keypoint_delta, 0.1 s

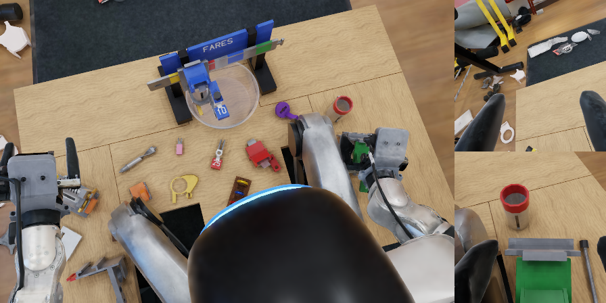R 276 667 173, 8 59 80, 100 -1 -9, 81. L -283 511 121, -26 27 93, 90 40 14, 68. Camera 942, 0 97 22, 100 0 0

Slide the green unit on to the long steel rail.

R499501500503502498494503498 L500500500504502500496498499
